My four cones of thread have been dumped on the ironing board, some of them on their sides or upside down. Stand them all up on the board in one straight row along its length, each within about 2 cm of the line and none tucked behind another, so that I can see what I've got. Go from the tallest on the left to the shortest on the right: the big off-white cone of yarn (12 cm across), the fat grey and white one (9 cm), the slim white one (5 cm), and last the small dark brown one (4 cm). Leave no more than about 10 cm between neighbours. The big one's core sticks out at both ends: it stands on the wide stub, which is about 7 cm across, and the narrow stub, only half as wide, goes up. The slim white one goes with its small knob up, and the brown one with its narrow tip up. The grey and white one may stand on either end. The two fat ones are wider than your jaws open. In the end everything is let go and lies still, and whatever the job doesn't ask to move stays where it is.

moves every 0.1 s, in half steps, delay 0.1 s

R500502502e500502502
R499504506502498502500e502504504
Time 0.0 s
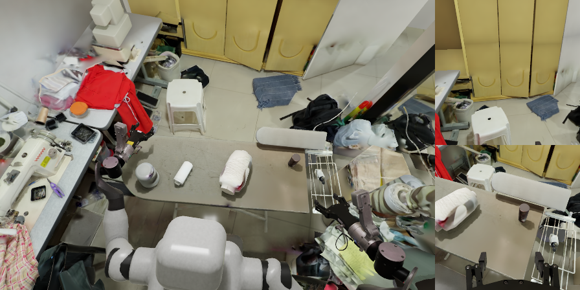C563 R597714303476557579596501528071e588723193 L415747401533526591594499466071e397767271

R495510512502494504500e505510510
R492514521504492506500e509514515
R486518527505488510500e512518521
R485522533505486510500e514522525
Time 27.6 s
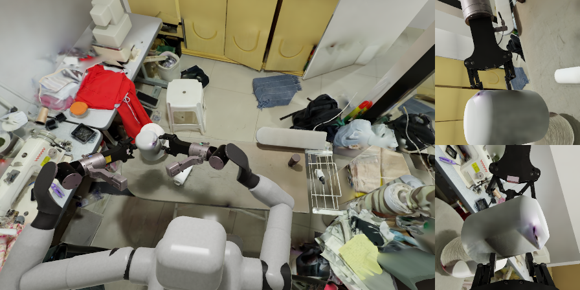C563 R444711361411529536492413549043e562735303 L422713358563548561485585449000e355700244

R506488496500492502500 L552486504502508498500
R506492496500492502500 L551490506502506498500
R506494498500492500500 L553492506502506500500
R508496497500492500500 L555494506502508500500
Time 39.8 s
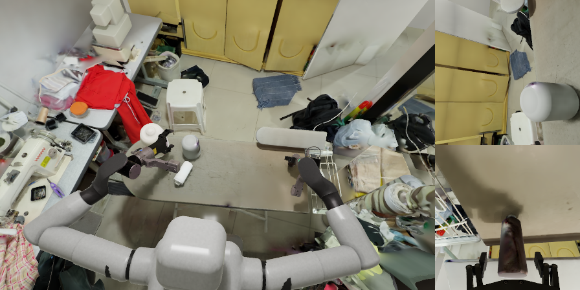C563 R596767364512587548403501523070e610706256 L450737379549550572495583445069e359707277

R500510504500500502460
R500506502500500502460
R500502500500500500460
R500502500500500500460
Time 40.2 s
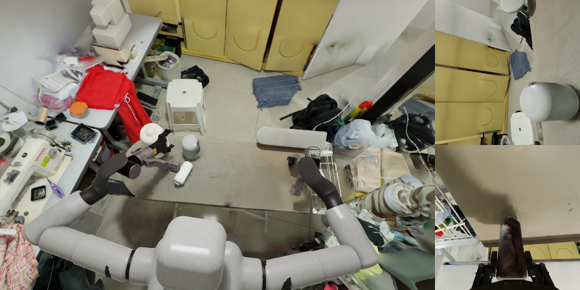C563 R596768365511587549403500523040e610706257 L450737379549550572495583445069e359707277

R500502500500500500462
R500502500500500500462
R500502500500500500462
R500478498
R500454496
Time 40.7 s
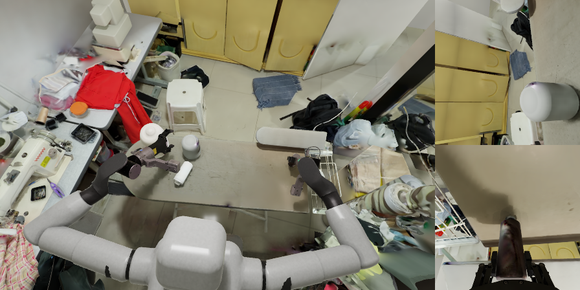C563 R596768365511587548403500523039e610706257 L450737379549550572495583445069e359707277

R497426486495508508490
R494414472491514517490
R496414476493514517490
R498422476493514515490
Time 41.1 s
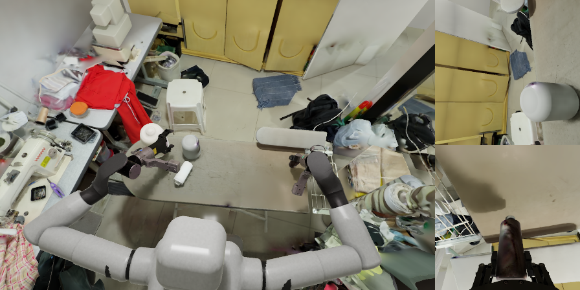C563 R594756360507591542405494529039e610704257 L450737379549550572495583445069e359707277

R501452490497508506490
R502478504
R498494502
R498496500
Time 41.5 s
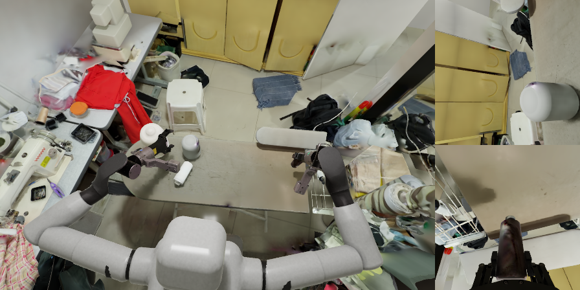C563 R594748357505592539407490534039e610702257 L450737379549550572495583445069e359707277

R500496502
R500496502
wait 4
R490504501500500504490e500502500
R462518499497504516490e499506506
R422540498493510533490e497512512
R389556497486514547490e496518520
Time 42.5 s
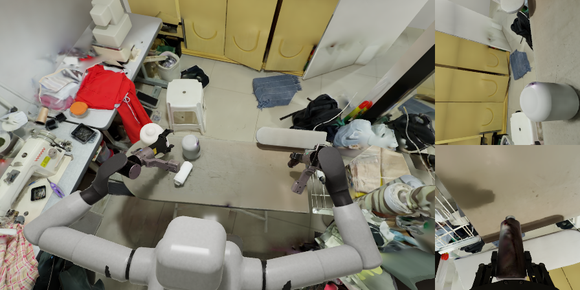C563 R589750357498592538409483537039e610703257 L450737379549550572495583445069e359707277

R365562491481520558490e494526525
R354564484473528562490e492534525
R348562476465532567490e490540525
R349558474457538568490e488546523
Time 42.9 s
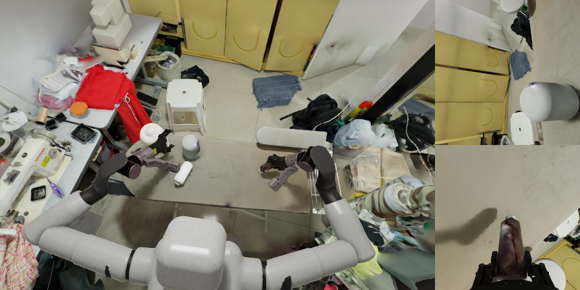C563 R560761355463589527431454556039e608708262 L450737379549550572495583445069e359707277

R361554471451542566490e486552519
R375550468445544561490e485556513
R393548467440544553490e485554507
R409544465441540545490e484552503
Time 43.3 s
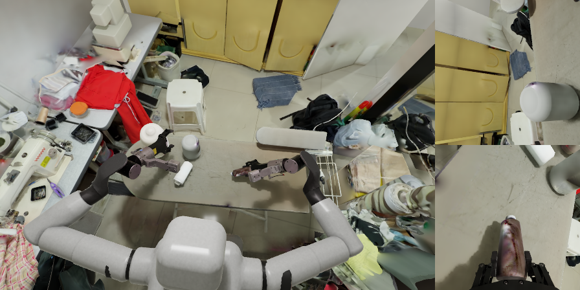C563 R532770350431571515477459588039e606718265 L450737379549550572495583445069e359707277

R427542466445534537490e486548499
R443536469452526528490e488540497
R460528475464520521490e490530497
R477516486477512512490e494518497
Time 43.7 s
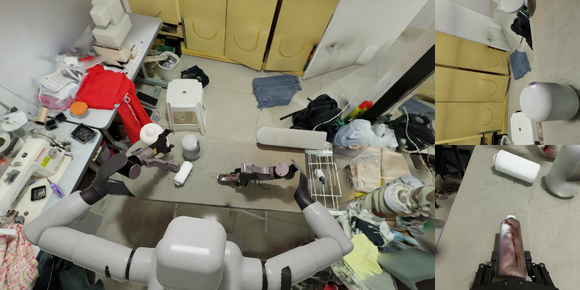C563 R517777344417556509505492600039e603726265 L450737379549550572495583445069e359707277

R491510493490504503490e496508498
hold
hold
hold
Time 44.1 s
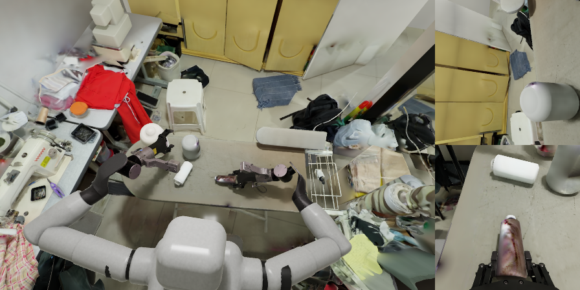C563 R515778342416554508509499600039e602729265 L450737379549550572495583445069e359707277

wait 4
R500510500
R502522500
R502522500
R500518500
R500510502500500502532
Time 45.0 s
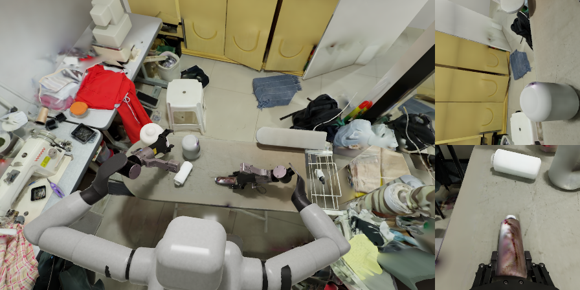C563 R515781342416554508509499600039e602730265 L450737379549550572495583445069e359707277

R502508502500502500532
R502506500498502500529
R500500498500500500511
R516478497
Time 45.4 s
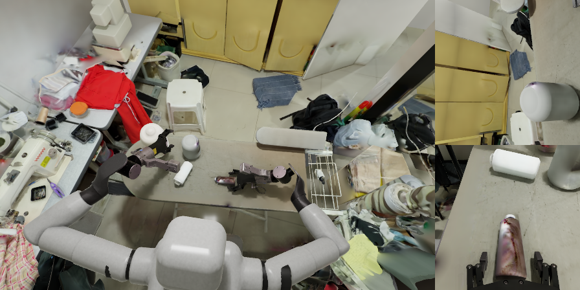C563 R515782343416553508509499600069e602730265 L450737379549550572495583445069e359707277

R532454497
R552440500500508498500
R560440499500516496500
R576442498498526494500
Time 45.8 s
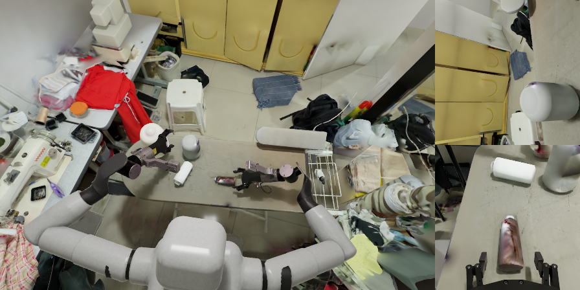C563 R522773341416553510512500599070e605724260 L450737379549550572495583445069e359707277

R584440497497532492500
R590442493497534492500
R590442493497534492500
R592442492497536490500
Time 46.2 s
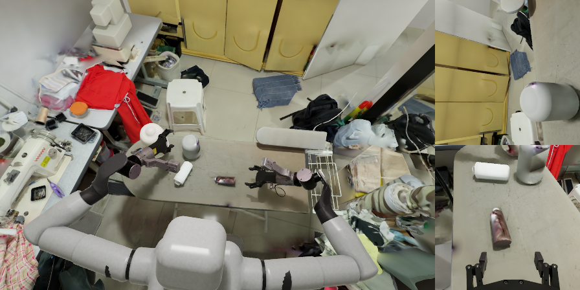C563 R538760341422557527534502594070e610711247 L450737379549550572495583445069e359707277

R590440493499536492500
R582446493499532492500
R576452494497528492500
R542472497500516496500
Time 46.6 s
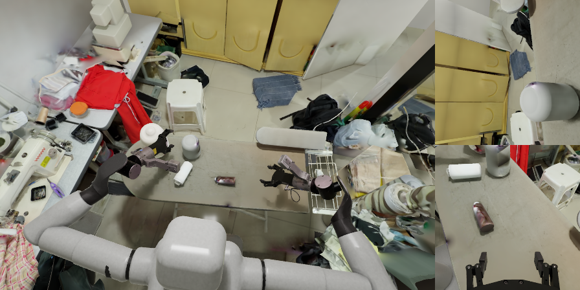C563 R555749339433561543556501583070e611697233 L450737379549550572495583445069e359707277

R516492501
hold
hold
hold
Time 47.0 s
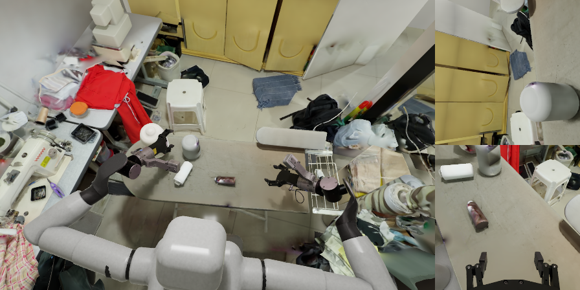C563 R558746339436561547559500581070e610694230 L450737379549550572495583445069e359707278

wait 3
L517486487492502499500
L534472475484504495500
L546456472484504495500
L544456472484504495500
L529470484492504497500
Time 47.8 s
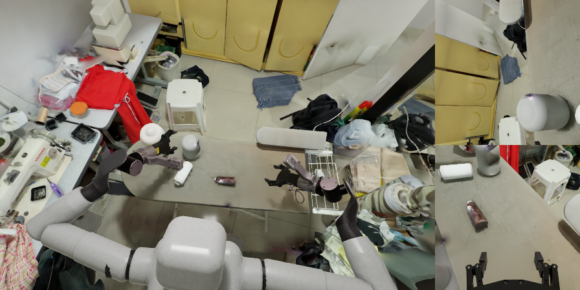C563 R558746339436561547559500580070e610694230 L456733374551557564497576435069e360706281

L510486497
hold
hold
hold
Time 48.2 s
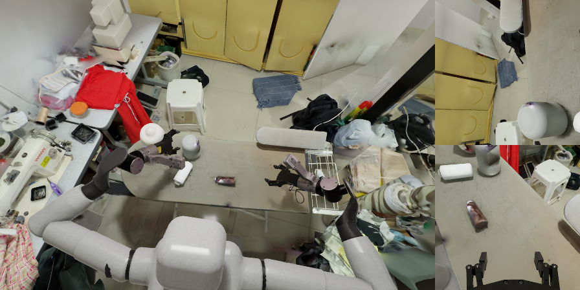C563 R558746339436561547559500580070e610694230 L458730373553558562497575434069e361706284

L508512499496502500500e505506510
L530542494482506499500e517520531
L559584481466508497500e535544555
L583614465451512492500e552572568
L602630443439514487500e568600565
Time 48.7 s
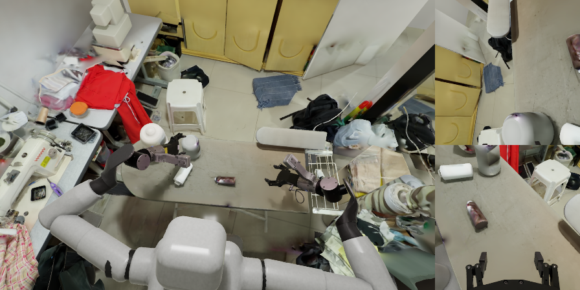C563 R558746339436561547559500580070e610694230 L466741370556567549494563422069e366712291

L608632425430512482500e580620550
L609620409428510478500e585628527
L595598406432508478500e581620503
L573570418444506481500e565598489
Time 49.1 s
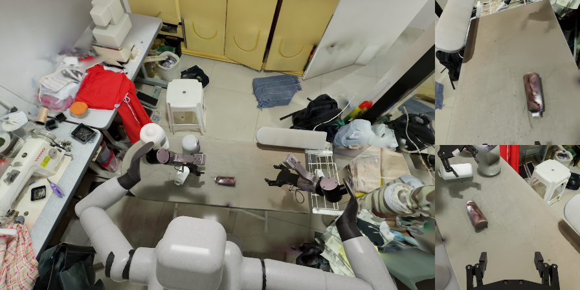C563 R558746339436561547559500580070e610694230 L487765354568573509491520402069e381733300

L544542448465502487500e541562485
L518518478485500493500e515526491
L504506496
hold
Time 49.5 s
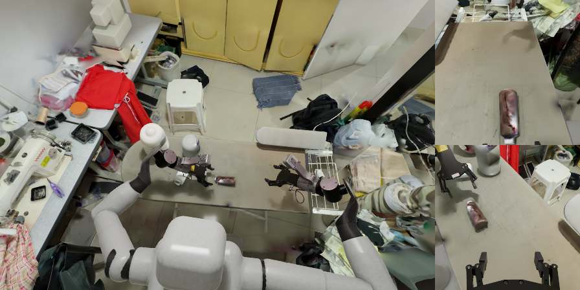C563 R558746339436561547559500580070e610694230 L495772345573568493490500400069e389745298

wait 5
L512514501
L524528502500502500500
L530534496
L530534494
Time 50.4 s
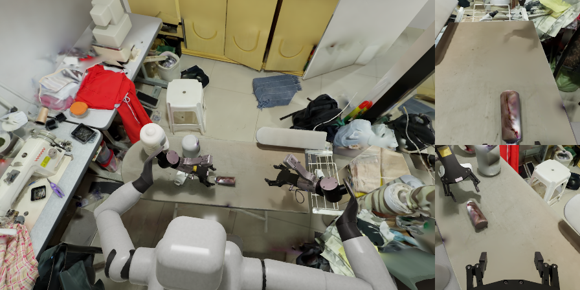C563 R558746339436561547559500580070e610694230 L498775346573567493490500400069e391747298

L530532494e515500511
L530532494e515498511
L520522496
L514512495
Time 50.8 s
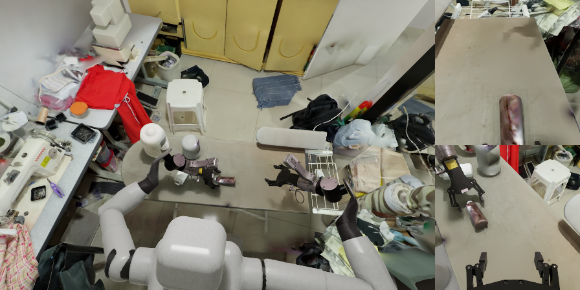C563 R558746339436561547559500580070e610694230 L504781345573567492490500401069e394748300

L506506498500502502460
L502504498500502502460
L500500498500500500460
L500500498500500500461
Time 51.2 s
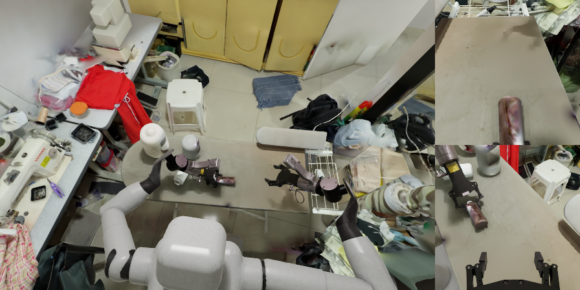C563 R558746339436561547559500580070e610694230 L505782344573568492489500401037e395748300

L500500498500500500467
L500500500500500500467
L500500500500500500467
L507472507502504502490
L513442515506506503490
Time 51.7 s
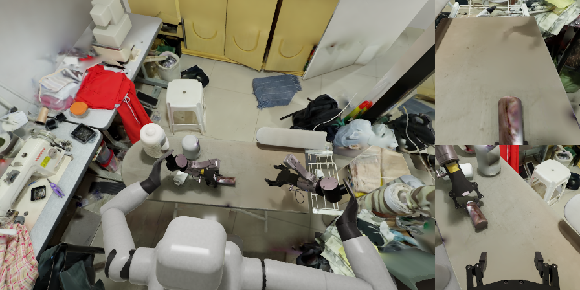C563 R558746339436561547559500580070e610694230 L505782344573568491489499401034e396747301

L531430538516512505490
L544438553523518506490
L531462536514512503490
L511484513e507478517
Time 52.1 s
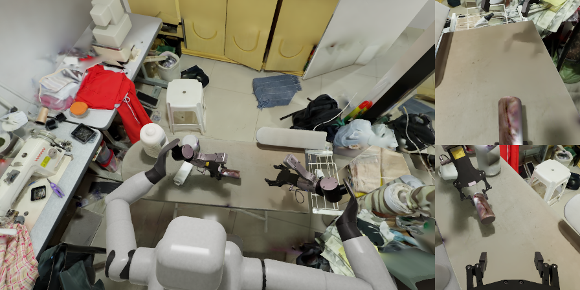C563 R558746339436561547559500580070e610694230 L510771351570571492480509402034e401741309

Le497488506
L498500504
hold
hold
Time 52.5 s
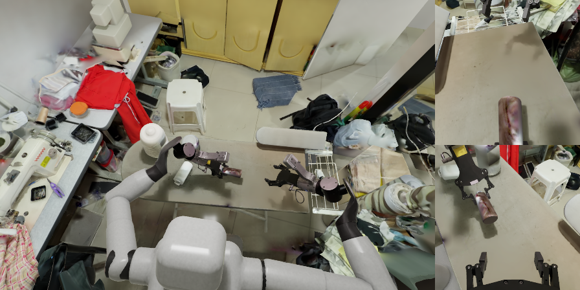C563 R558746339436561547559500580070e610694230 L511770352570571492479509403034e402738311

L500500506504502502490e502496504
L507502517516504505490e507490507
L516506529531510507490e511482515
L527502540545518510490e518474521
L532498550557524513490e524466526
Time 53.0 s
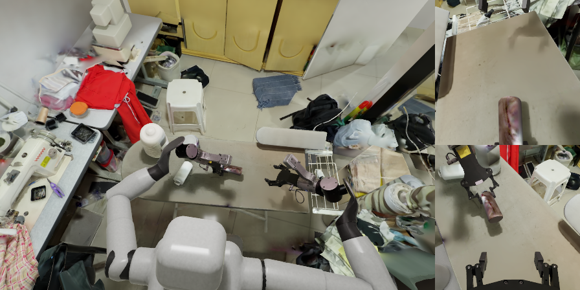C563 R558746339436561547559500580070e610694230 L513771357566575501474525407034e404736313

L541490555568532516490e526460528
L546482552574538520490e531452530
L552472548578546522490e533444529
L555468540580554525490e532438527
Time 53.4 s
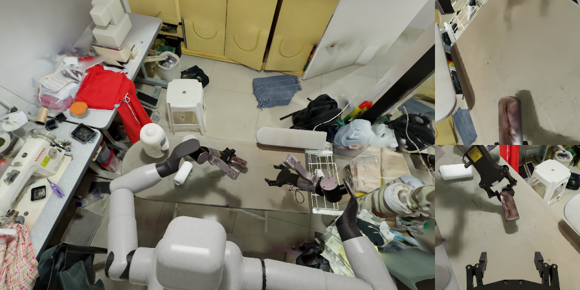C563 R558746339436561547559500580070e610694230 L521769369560576525449561439034e409727319

L555468530581558529490e534434525
L549474516577560534490e534432521
L541482507572560540490e534432517
L528492504566560543490e533434513
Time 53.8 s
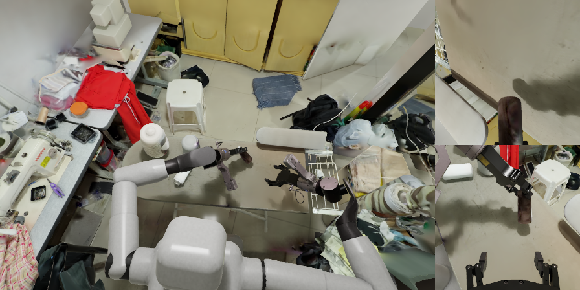C563 R558746339436561547559500580070e610694230 L531763375558569543422562506034e416715324

L516500505558556543490e529436508
L499508508550548546490e527442506
L491510509542540543490e524448502
L487510511531530538490e520458500
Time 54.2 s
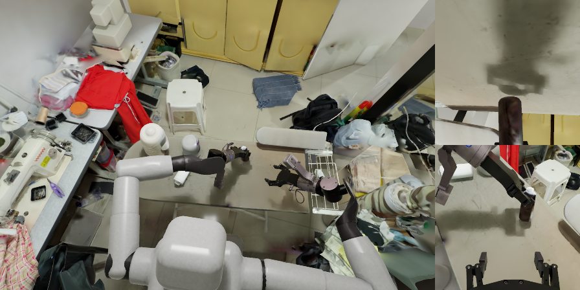C563 R558746339436561547559500580070e610694230 L533764376554569548421522556034e421703325

L485508511522522528490e516468499
L491502509513512515490e508480499
L496500504506504505490e504492500
hold
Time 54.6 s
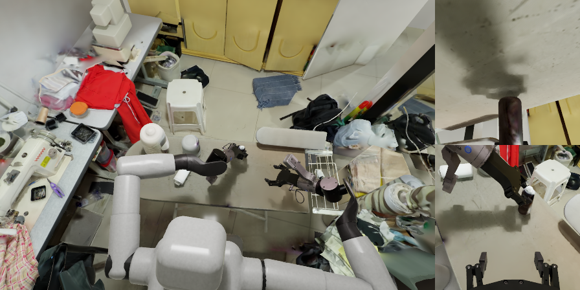C563 R558746339436561547559500580070e610694230 L530765378549571551427501568034e424697325

hold
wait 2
L502510498
L500522498498500502490
L500524498
